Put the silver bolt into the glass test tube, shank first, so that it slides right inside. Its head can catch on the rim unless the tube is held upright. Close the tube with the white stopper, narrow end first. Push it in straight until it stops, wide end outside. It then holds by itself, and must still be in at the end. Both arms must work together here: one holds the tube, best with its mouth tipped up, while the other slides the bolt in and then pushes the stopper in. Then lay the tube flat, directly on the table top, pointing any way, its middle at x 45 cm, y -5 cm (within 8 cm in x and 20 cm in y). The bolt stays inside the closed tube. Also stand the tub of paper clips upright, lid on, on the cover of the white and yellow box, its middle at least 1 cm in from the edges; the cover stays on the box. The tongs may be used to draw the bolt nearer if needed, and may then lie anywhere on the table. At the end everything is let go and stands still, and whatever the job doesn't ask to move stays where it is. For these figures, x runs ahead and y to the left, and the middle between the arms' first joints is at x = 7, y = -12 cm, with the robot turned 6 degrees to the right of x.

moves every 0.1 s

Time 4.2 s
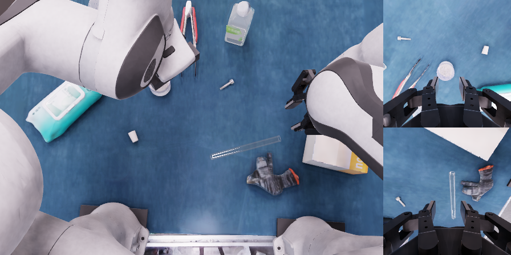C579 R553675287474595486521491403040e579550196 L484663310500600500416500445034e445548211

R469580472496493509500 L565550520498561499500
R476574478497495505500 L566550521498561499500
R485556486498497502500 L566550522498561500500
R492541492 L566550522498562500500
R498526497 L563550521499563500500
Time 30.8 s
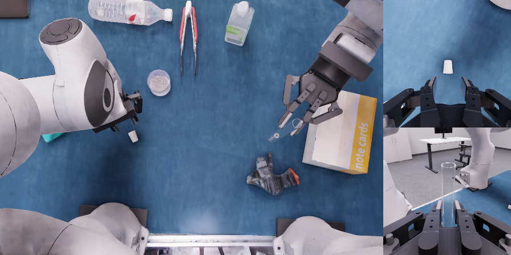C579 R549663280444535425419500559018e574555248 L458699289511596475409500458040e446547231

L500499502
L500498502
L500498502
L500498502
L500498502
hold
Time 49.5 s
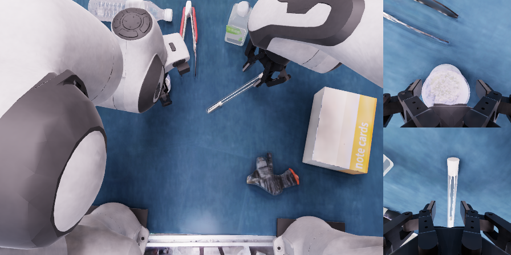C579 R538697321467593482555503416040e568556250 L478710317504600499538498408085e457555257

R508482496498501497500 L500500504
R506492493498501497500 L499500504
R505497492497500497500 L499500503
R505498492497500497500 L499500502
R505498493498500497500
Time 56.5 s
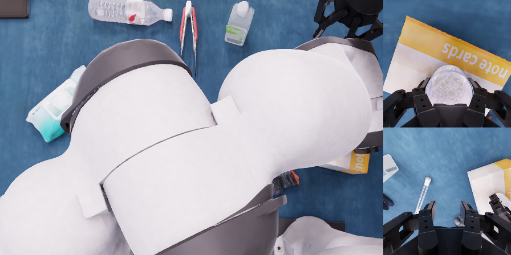C579 R572661326483595475583500444040e575550233 L593693284505600501517500401056e495568255

L499501499500500500530
L499501499500500500530
L499501499500500500530
L499499501500500500521
L500489503501500500512
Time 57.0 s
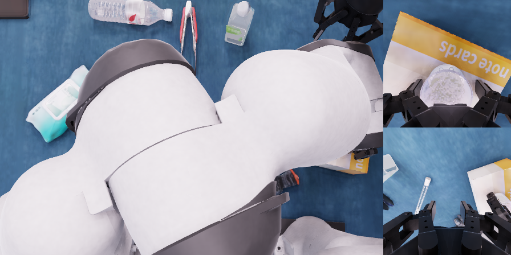C579 R572661326483595475583500444040e575550233 L593695283504600500516499401084e495569255

L501482504
L500469503
L497459501
L494444499
L493433497
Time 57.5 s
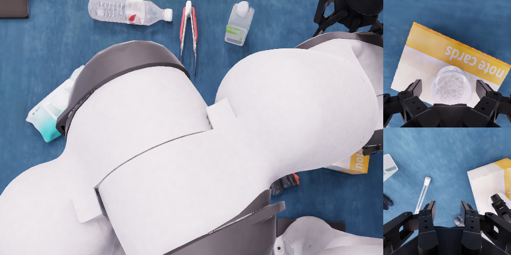C579 R572661326483595475583500444040e575550233 L594687285504600502517501401085e493566253

L492432495
L491436494
L490450494
L490463494
L491477494497501500500
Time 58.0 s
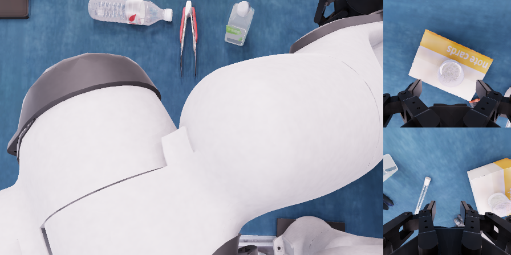C579 R572661326483595475582500443040e575550233 L594669285504600503517503402085e487560248

L492487495497501500500
L493492495497501500500
L493493495497501499500
L494493495497501499500
L494493495497501499500
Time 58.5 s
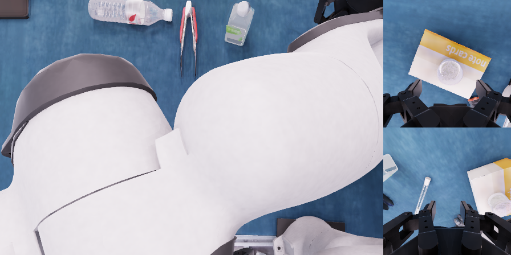C579 R572661326483595475582500443040e575550233 L594668285504600502517501401085e487560247

L494493496
L494494497
L494496497
L495499497
L496501498
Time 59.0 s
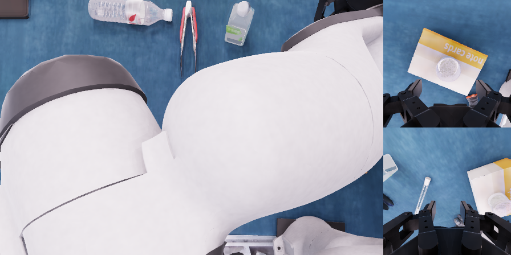C579 R572661326483595475582500443040e575550233 L592666284505600500516499401085e485559247

L498502499
hold
L502501501
L503500502
L503500502
L503500502
L503500501
L503500501
L503500501
L503500501
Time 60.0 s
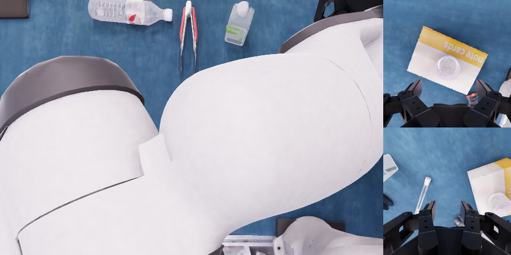C579 R572661326483595475582500443040e575550233 L592666284504600500516500401085e485558246

L502500501
hold
hold
hold
hold
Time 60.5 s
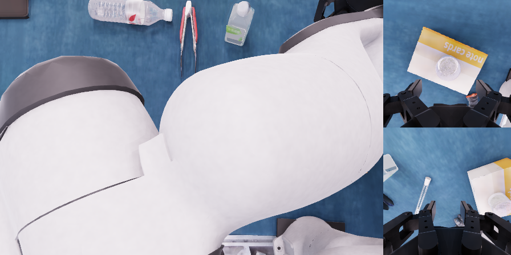C579 R572661326483595475582500443040e575550233 L592666284505600500516500401085e485558246

hold
hold
hold
hold
hold
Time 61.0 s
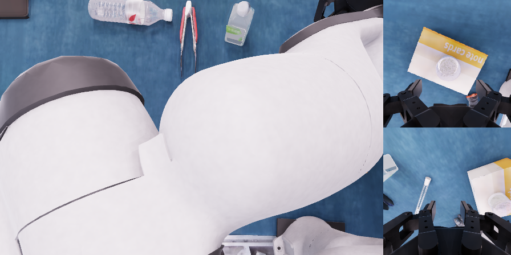C579 R572661326483595475582500443040e575550233 L592666284505600500516500401085e485558246

hold
hold
hold
hold
hold
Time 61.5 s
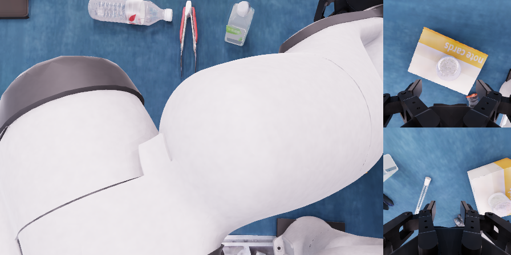C579 R572661326483595475582500443040e575550233 L592666284505600500516500401085e485558246

done
